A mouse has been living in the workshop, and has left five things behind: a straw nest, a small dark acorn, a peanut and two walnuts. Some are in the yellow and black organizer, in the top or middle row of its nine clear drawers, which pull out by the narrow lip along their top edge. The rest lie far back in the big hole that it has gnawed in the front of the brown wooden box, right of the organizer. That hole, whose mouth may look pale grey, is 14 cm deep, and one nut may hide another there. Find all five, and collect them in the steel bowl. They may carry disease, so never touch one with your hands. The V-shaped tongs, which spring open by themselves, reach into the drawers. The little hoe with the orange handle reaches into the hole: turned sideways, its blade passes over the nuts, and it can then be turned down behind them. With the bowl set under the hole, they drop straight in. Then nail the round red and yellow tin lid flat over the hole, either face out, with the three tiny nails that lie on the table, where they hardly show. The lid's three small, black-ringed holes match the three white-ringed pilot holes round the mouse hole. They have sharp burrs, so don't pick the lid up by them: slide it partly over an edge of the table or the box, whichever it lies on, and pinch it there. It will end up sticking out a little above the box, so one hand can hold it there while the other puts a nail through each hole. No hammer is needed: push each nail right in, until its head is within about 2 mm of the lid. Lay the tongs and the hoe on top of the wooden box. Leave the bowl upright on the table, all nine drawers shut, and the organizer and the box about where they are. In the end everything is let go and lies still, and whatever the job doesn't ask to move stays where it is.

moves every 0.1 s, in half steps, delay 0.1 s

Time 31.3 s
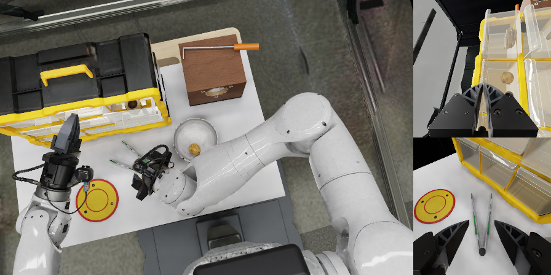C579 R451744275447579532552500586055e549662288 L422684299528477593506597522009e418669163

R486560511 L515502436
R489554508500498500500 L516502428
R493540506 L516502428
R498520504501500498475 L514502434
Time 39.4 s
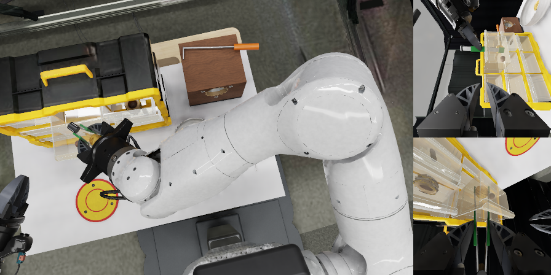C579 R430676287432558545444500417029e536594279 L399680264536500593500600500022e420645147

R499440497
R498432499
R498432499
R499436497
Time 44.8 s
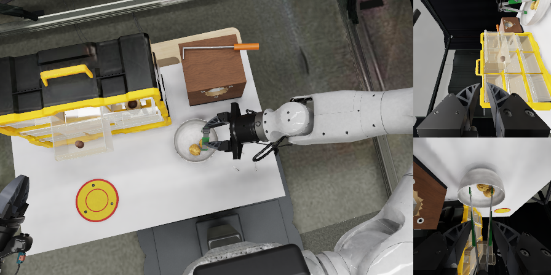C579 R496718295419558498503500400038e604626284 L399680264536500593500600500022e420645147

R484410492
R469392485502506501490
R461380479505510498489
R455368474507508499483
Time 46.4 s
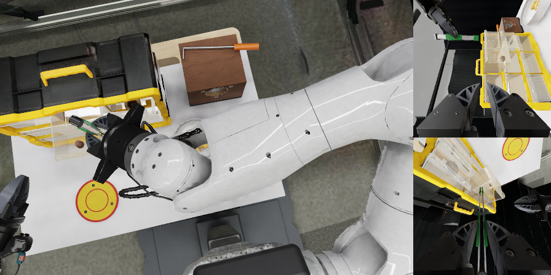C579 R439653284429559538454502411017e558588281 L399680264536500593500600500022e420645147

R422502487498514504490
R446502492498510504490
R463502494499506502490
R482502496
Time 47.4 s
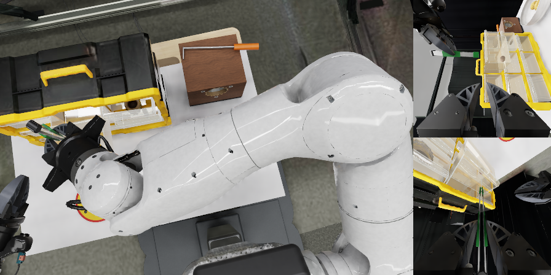C579 R424653282432557545445500416017e538590277 L399680264536500593500600500022e420645147

R481520513500492500515
R484548515501494498512
R490566511501496498500
R496574503
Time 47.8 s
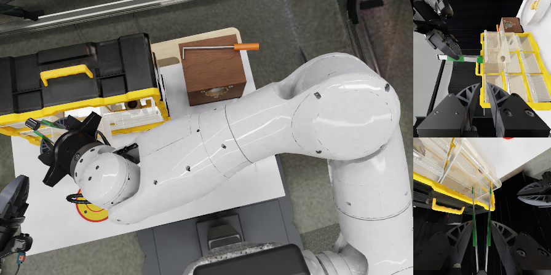C579 R420661284429557542449500414034e536594279 L399680264536500593500600500022e420645147

R501568503
R501552498
R503540499
R500530500
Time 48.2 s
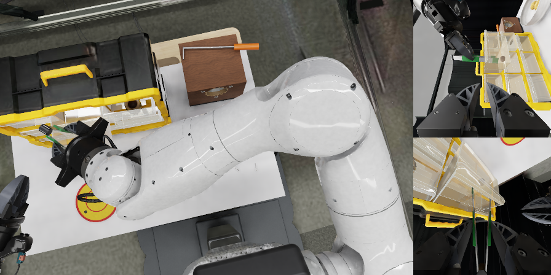C579 R420671284429557542449500414034e532599280 L399680264536500593500600500022e420645147

R502530501
R500528500e497526512
R500528500e497526512
R502516501
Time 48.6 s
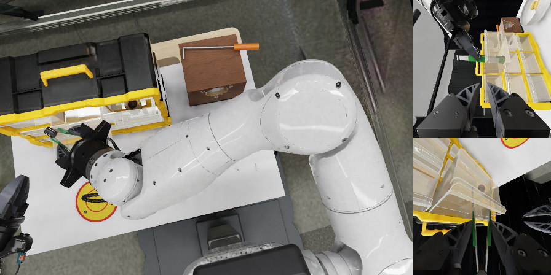C579 R420677284429557542449500414034e531602281 L399680264536500593500600500022e420645147

R501504503
R502500501500500500466
R502500501500500500466
R502500501500500500478
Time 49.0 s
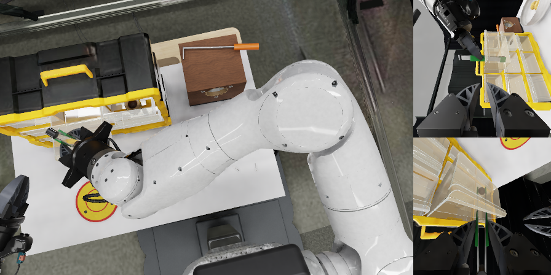C579 R420677284430557542449500414023e531603282 L399680264536500593500600500022e420645147

R501500503500500500478
R501500503500500500478
hold
R501488503
R501476503
R500454500
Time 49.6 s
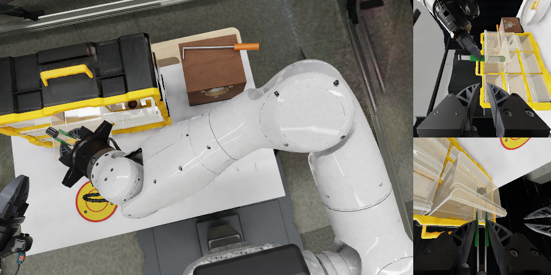C579 R420676284430558542449500414023e532603282 L399680264536500593500600500022e420645147

R500440500e521482503
R499432502e523480502
R500432500
R500434500
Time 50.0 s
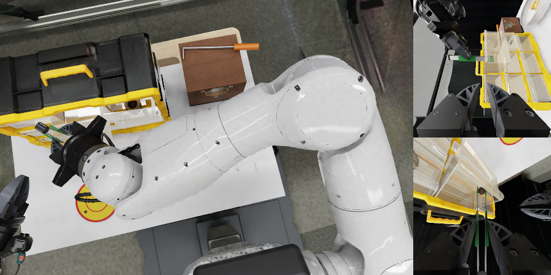C579 R420665284430558541449500414023e535599282 L399680264536500593500600500021e420645147

R499438502
R498454504
R498466504
R499484502
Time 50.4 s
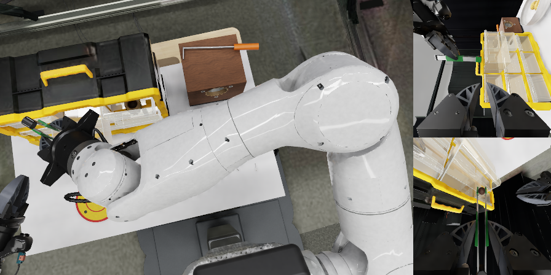C579 R420654284430558541449500414023e538595281 L399680264536500593500600500021e420645147

R501492503
hold
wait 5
R515496496501492498490
R530494492501486498490
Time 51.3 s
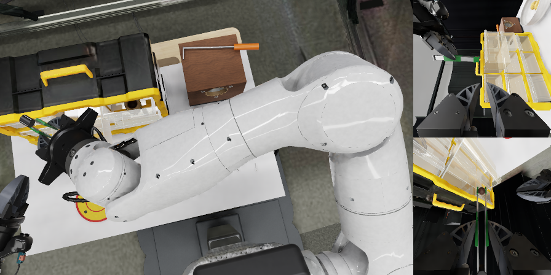C579 R421653283429558540451501413023e542594281 L399680264536500593500600500021e421645147

R563488488502472496490 L513502502503498499500
R589486480503460493490 L527504504507496499500
R611498490503454493490 L559510506514496493489
R620512490503446493490 L581512507521494492489
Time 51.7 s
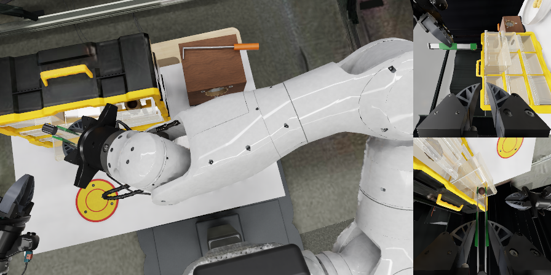C579 R437651279422560520479505402023e561593284 L404681265533495594501600505016e424648146

R616550508500466496490 L591516510522494491490
R602576522497486501490 L590514511523494489495
R587606521494492499490 L574508522517496492493e540552499
R575614529493496501490 L557502534509498495500e526544506
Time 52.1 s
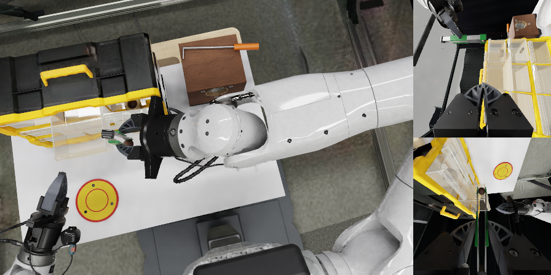C579 R458664282420560506497506400023e584601286 L422685267529480594506598519000e430656145

R566618529493496501490 L534494549
R565620531493498501490 L521496559
R564618533493498501490 L502494570
R564618533493498501490 L491494575
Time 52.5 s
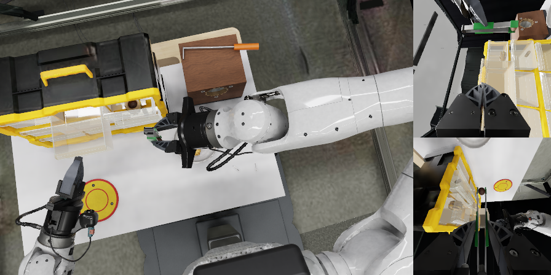C579 R469684287419559502501504400023e593611288 L426685277528479594507598520000e431663148

R556608531495498502490 L486494577
R552598527 L486494577
R536580517496500500490 L489494561
R522570510 L489494546
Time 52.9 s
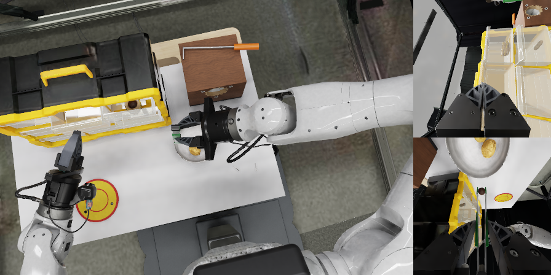C579 R480706293418557499502501400023e596622288 L424685293528478593507598521000e424671158

R510564502 L491496533
R505562498 L494496526
R502562496 L496498522
R501562498 L495498520
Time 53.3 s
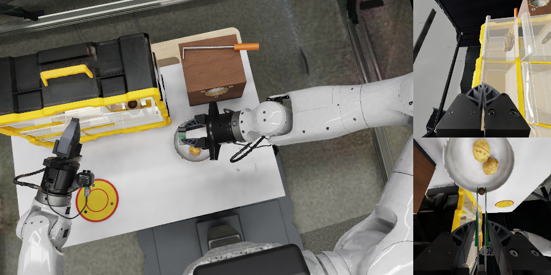C579 R481716294418557498502500400023e594627290 L423685298528478593507598521000e422673163

R500550496 L496500514
R502540496 L497500505
R499522497 L496500485
R501510498 L495500469
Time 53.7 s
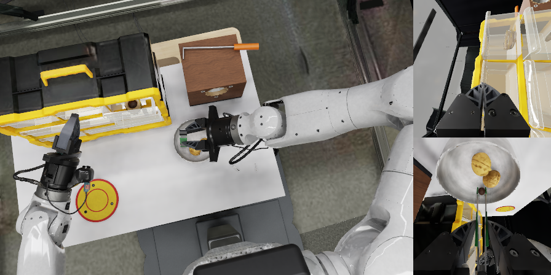C579 R481725294418557498502500400023e590632292 L422684299528477593507597522000e422674163

R499502497500498500514 L510504447507504503514
R499502497500498500507 L525508432515508510507
L549516430528514516513
R500502496 L572518432540520519509
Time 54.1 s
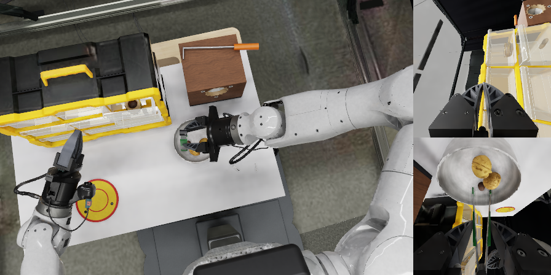C579 R481725294418557498502500400033e590633292 L428684286537467587501594535011e425672159

R500500496 L582514466514508507513
L580506498487494494508
R501486498500500500507 L576492512476488484507
R502472496 L566492525469484481500
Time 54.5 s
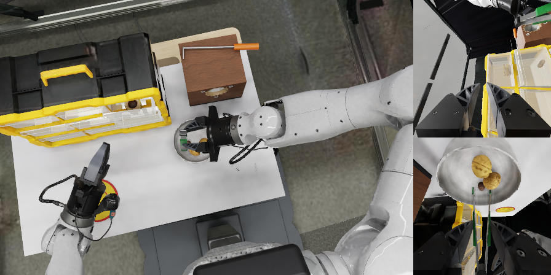C579 R481725294418557498503500400033e591631291 L444686284536469588501594533025e432674155

R504452500 L550490521478488485500
R504440500 L534490512487492490500
R502450501 L514496507494496495500
R500464500 L506496501
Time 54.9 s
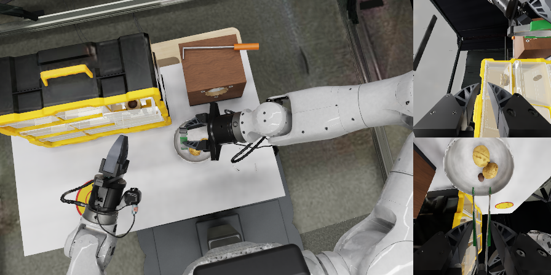C579 R482715294418557498502500400033e594626290 L451685288528477593506597522026e438673151

R501482498
R500492500e511504496
Re508508497
hold
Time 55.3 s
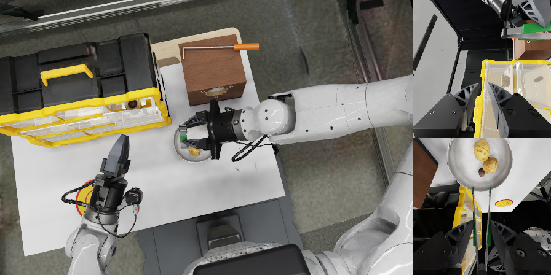C579 R482712294418557498502500400033e596625289 L451685288528477593506597522026e438673151

hold
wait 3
L501500512
L503500526
L503498541
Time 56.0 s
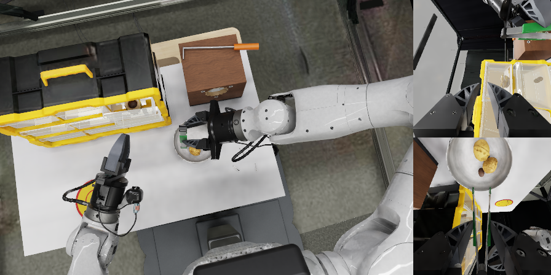C579 R482712294418557498502500400033e596625289 L452685290528478593507597521026e437675153

L503498550
L504496544
L503494535
L503496526
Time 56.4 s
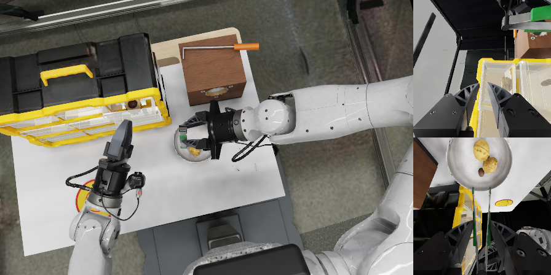C579 R482712294418557498502500400033e596625289 L452685298528478593507597521026e437680159

L503498521
L500498513
L499498506
L499500502499498502474
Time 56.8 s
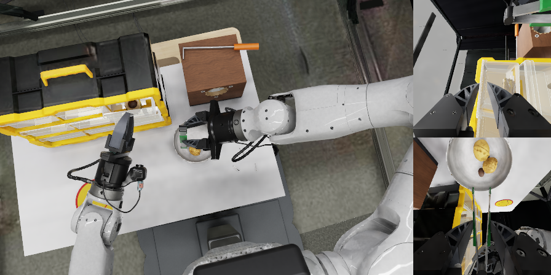C579 R482712294418557498502500400033e596625289 L453685301528477593507597522026e436682161

L498502499499498502474
L501504498497500501488
L501506498497500501490
L504506486498500499490
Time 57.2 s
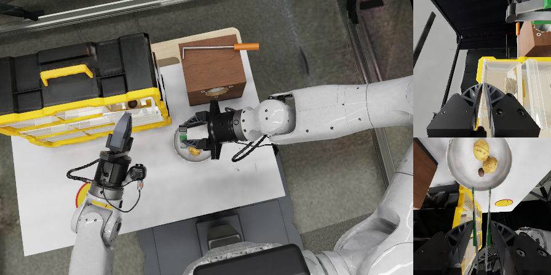C579 R482712294418557498502500400033e596625289 L453684301527477593506597522011e437682161

L506506474498500499490
L511506454
L514506438
R501486498500502500505 L514506434
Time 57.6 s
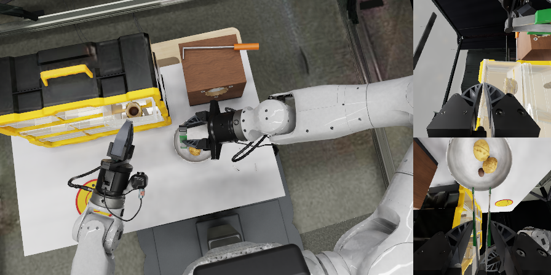C579 R482712294418557498502500400033e597624288 L454684293527477593507597522011e438678155

R501470498 L514506438
R501438503502506501490 L511506454
R502416501502510501490 L506506469
R501392498501512503489 L503506484499500502516
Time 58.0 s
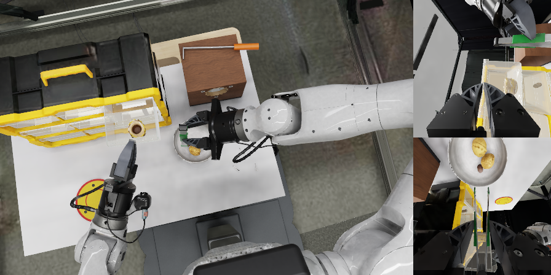C579 R483704293418558500499500400027e600621286 L456684284527477593507597522011e440671148

R501382498501512503491 L503506495499500502516
R500378500504512502488 L500504500499500502512
R501378498502512501489
R499378497504512502488 L496502485
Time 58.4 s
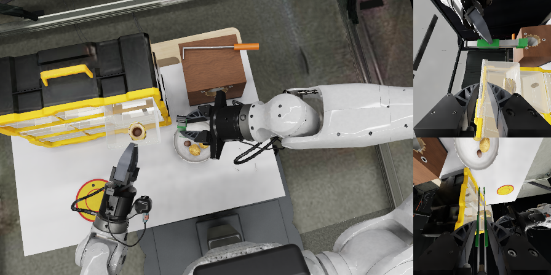C579 R483682292419558507490499401019e608612279 L456684283527477593507597522025e441670147

R498378499504514502491 L494502471
R476388495504520502484 L466502464492504503500
R452394495505528503484 L440498463487506505500
R423438486504532500484 L414496477481508511500
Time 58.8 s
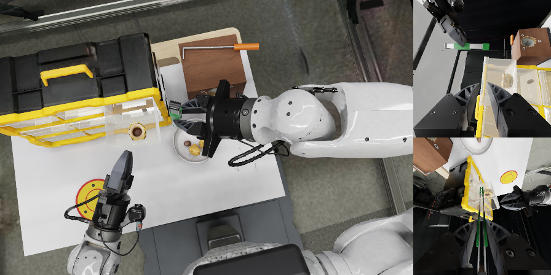C579 R481659293421558520475498403017e608604274 L452684278529480594507598519025e439664144

R402472487504538500490 L401496489477510511500
R411500482502530496490 L410494495480510510496
R422506483501522498490 L427496496482508509500
R444504491501516498490 L450500498488506507500
